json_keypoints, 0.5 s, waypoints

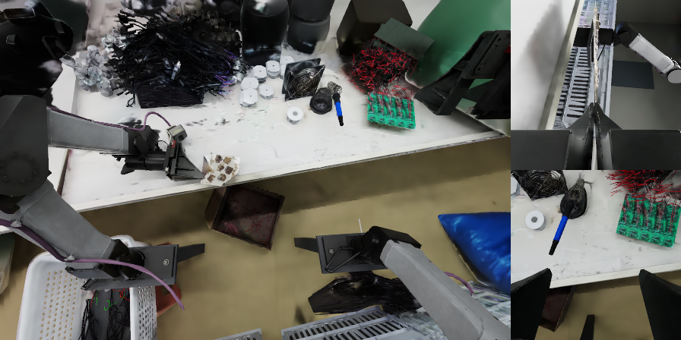R 270 -357 307, 85 -2 -53, -2 -100 0, 87. L 228 133 49, -6 -99 -10, 1 -10 99, 0. Camera 56 -4 551, 33 -4 -94, -6 -100 2
{"right": {"points": [167.7, -354.6, 370.7, 270.7, -303.1, 307.5, 268.5, -410.1, 307.2]}, "left": {"points": [234.4, 252.5, 61.6, 227.7, 132.3, 59.5, 227.5, 134.3, 39.3]}}

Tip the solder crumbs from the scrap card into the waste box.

{"right": {"points": [167.8, -354.6, 370.9, 270.8, -303.1, 307.7, 268.6, -410.1, 307.4]}, "left": {"points": [240.3, 211.5, 70.3, 216.0, 93.7, 64.2, 216.9, 96.2, 44.3]}}
